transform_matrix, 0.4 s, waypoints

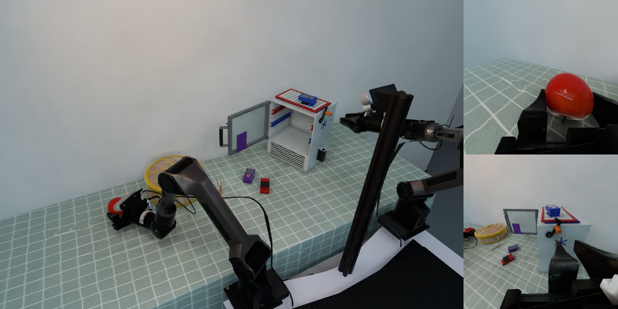R 299 -253 268, 92 35 -19, 35 -94 1, 29. L 461 562 39, 85 49 -20, 50 -87 1, 71. Camera -441 580 841, 73 -37 -58, -45 -89 0
right matrix: 0.173 0.353 0.919 0.299 0.073 -0.935 0.346 -0.253 0.982 0.007 -0.188 0.268; gripper: 0.029
left matrix: 0.170 0.498 0.850 0.461 0.107 -0.867 0.487 0.562 0.980 0.008 -0.200 0.039; gripper: 0.071

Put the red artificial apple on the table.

right matrix: 0.174 0.353 0.919 0.299 0.072 -0.935 0.346 -0.253 0.982 0.006 -0.188 0.267; gripper: 0.030
left matrix: 0.179 0.500 0.847 0.459 0.107 -0.866 0.488 0.562 0.978 0.004 -0.208 0.032; gripper: 0.098
